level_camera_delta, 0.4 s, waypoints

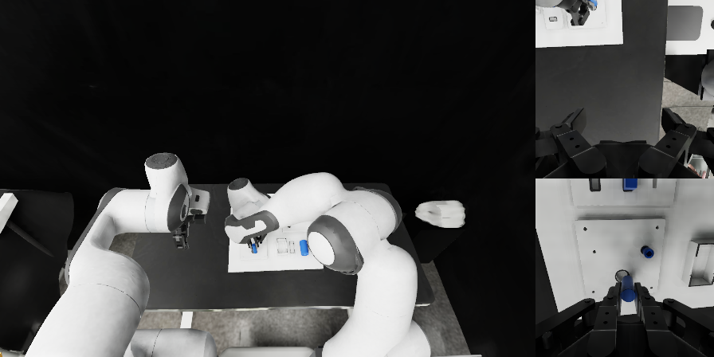R -35 1025 527, 14 98 -16, 99 -14 5, 15. L -234 786 438, -1 100 -2, 1 -2 -100, 85. Camera 1093, 2 76 65, 100 -2 0

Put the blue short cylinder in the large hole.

R494510505502500502485
